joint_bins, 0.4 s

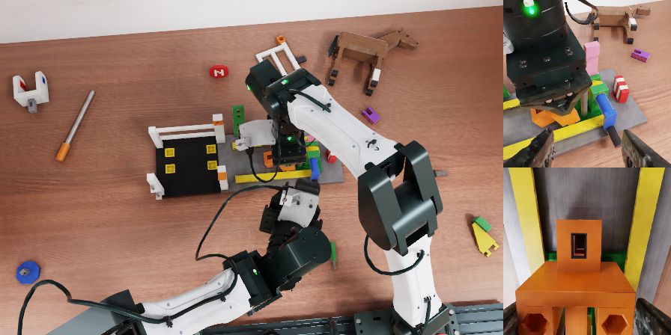R joints 28 128 106 -69 3 -62, 378 -50 74, 0 -6 -100, 100 2 0, 65. L joints -66 87 37 18 -41 -22, 258 -52 160, 86 -32 -40, -34 -94 0, 40. Camera 49 61 910, 33 -4 -94, -8 -100 1

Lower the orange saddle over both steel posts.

127 129 129 127 127 128 116 128 128 128 128 128 128 106
